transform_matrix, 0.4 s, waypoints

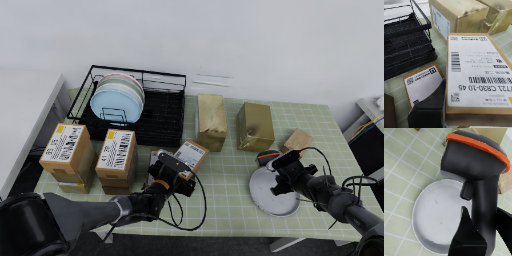R 282 -396 130, 57 -13 -81, 31 -88 36, 40. L 325 -67 111, 66 -48 -58, -60 -80 -2, 83. Camera 0 4 765, 60 -16 -79, -12 -99 11
right matrix: 0.763 0.311 0.567 0.282 0.458 -0.879 -0.134 -0.396 0.456 0.362 -0.813 0.130; gripper: 0.040
left matrix: 0.459 -0.597 0.658 0.325 -0.360 -0.802 -0.477 -0.067 0.812 -0.018 -0.583 0.111; gripper: 0.083

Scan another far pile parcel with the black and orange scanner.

right matrix: 0.901 0.218 0.375 0.263 0.224 -0.974 0.029 -0.413 0.372 0.058 -0.926 0.077; gripper: 0.000
left matrix: 0.449 -0.282 0.848 0.333 -0.150 -0.959 -0.240 -0.023 0.881 -0.019 -0.473 0.117; gripper: 0.042
